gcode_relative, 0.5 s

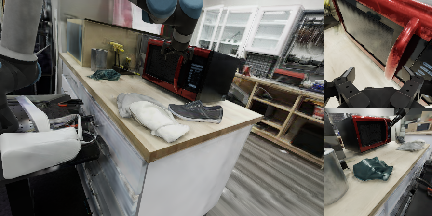R 676 -75 211, 47 57 -67, 77 -63 0, 85. Camera 130 -659 267, 62 69 -37, 78 -60 19

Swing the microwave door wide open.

G91 G1 X6.0 Y15.5 Z-14.9 A0.1 B0.2 C0.3 S84.9
